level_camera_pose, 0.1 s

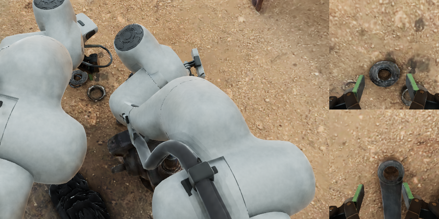R 28 1065 593, 30 95 11, 26 3 -96, 72. L -250 1084 672, 0 100 4, 100 0 0, 77. Camera 1105, 0 89 46, 100 0 0
R507766398530595511526503404072 L437771418500600504600500500077

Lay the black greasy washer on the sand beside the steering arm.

R511753393528596508527500404072 L438773419499600504600501501076
